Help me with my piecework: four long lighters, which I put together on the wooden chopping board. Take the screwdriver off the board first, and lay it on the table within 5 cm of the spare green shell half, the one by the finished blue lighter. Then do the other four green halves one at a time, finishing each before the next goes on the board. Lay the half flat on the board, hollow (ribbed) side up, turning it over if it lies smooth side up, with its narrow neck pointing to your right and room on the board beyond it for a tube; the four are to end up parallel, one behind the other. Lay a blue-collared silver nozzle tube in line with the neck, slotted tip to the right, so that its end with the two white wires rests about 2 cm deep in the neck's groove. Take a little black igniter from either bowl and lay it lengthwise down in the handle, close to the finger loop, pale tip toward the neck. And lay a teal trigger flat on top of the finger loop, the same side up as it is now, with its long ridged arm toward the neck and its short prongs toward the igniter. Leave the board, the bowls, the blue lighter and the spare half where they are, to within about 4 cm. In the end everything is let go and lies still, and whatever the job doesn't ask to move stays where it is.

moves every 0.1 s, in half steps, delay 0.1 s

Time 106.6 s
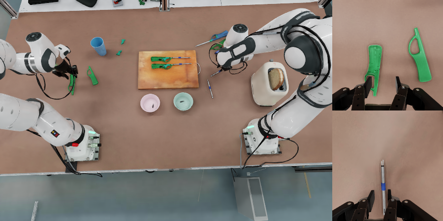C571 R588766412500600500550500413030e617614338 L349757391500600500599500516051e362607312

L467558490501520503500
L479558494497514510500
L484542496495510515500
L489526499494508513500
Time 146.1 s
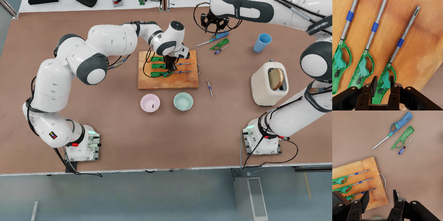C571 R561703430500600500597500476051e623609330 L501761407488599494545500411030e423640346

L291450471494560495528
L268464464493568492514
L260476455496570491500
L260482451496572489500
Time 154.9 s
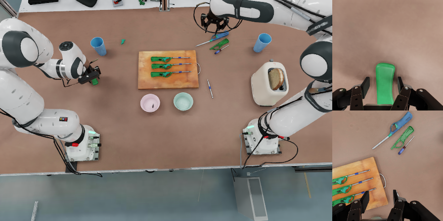C571 R561703430500600500597500476051e623609330 L378775397500600501413501451059e375613335

L500490496
L500490496
L500490496
L499490497
L499490497
L499490497
L499492497
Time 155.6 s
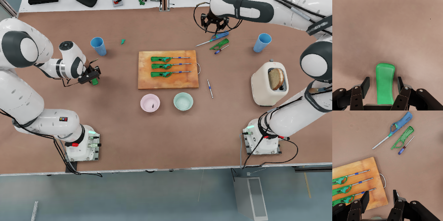C571 R561703430500600500597500476051e623609330 L378775397500600501413501451059e375613335

L499494497
L500498496
L500500496
L501502494
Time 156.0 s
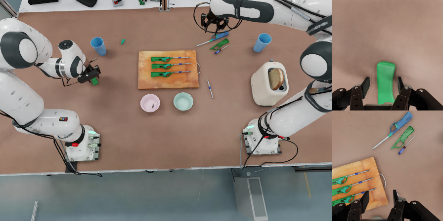C571 R561703430500600500597500476051e623609330 L378773398500600501413501451059e375612334

L501502494
L500502496
hold
hold
hold
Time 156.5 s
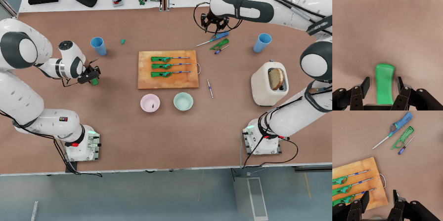C571 R561703430500600500597500476051e623609330 L378774397500600500413500452059e375612333

hold
R491498500499498511500 L501498503502500501482
R484494501499496520500 L501500503502500501482
R462488503499494542500 L499500502502500501460
R447482507498492562500 L500500500500500500460
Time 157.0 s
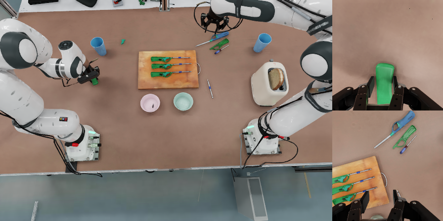C571 R559702430495600499597504478051e624609329 L378774397500600500412500452041e375612333

R435476510502488581500 L500500500500500500460
R431472512503488591500 L500500500500500500467
R428470515507488598500 L500480500500500500467
R423468515509490598500 L500462500500500500467
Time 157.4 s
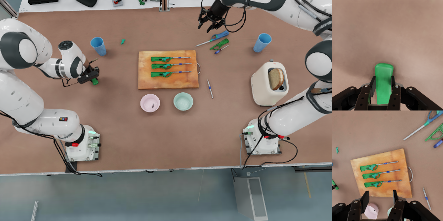C571 R548698430455589495588544485051e627608328 L378774397500600501412501452033e375612333

R418470517510492599500 L517426506501488494490
R413470521511494598500 L533396510498478486490
R408478523511494593500 L571374523495452470490
R407484529510496590500 L605362537493432456490
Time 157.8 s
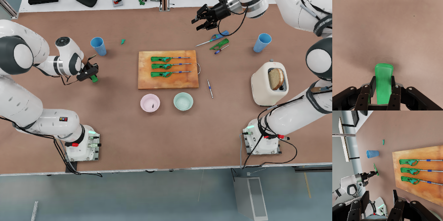C571 R535690430415553495553585493051e627609330 L380765399503600502416504445033e375609325

R410494533510498579500 L635364552485416445490
R411502534506500568500 L656374563480406438490
R417508532504502549500 L668386571466400434490
R419506531503502538500 L674396577458400432490
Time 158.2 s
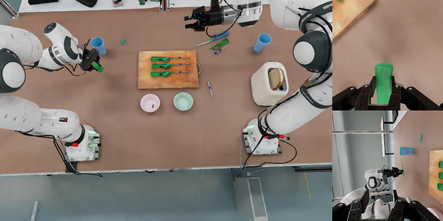C571 R523686430402517494517599498051e624612338 L394748404525597503443517420033e376606312

R434508529502502523500 L675400579447402431490
R446508527500502513500 L673402583439406429490
R466510528499502506500 L674404586430412429490
R480512526 L674410590424416428490
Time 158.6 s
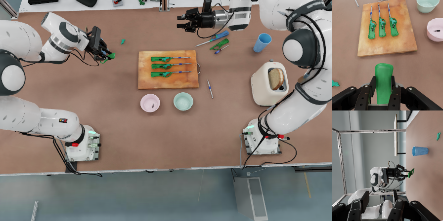C571 R513685431400501494501600500051e619616345 L421728413558582505501506400033e376606311

R487516525 L676414595415424428490
R491518522 L677416598411430428490
R491520522 L677416598405440427490
R491522522 L676414600401446425490
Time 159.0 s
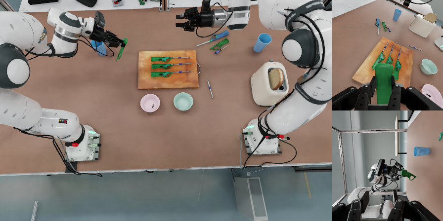C571 R512684431400500494500600501051e618617345 L441714421578562506532468411033e377607317

R492520521 L674414599398456426490
R493518514 L671416600397464428490
R496510509 L665424594405474434490
L659432589412482440490
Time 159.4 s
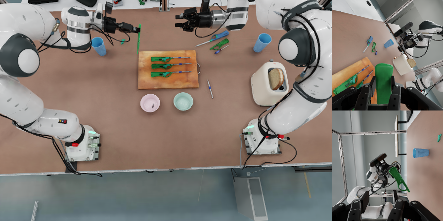C571 R511687434400500495500600499051e617618347 L467698431595530505529417452033e381611330

R499494497 L646444580425488449490
R500492496 L636454573436494454490
R501494494 L621466563451496464490
R503496495 L608476557462498469490
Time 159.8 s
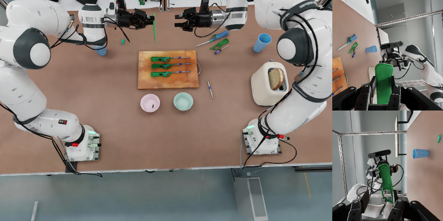C571 R511687435400499495500600500051e617619348 L485689438599512505513402483033e384616340

R503496495 L586486548475498478490
R503496495 L568494543481498484490
R503496495 L545500540488496489490
R504496496 L530504538489496490490
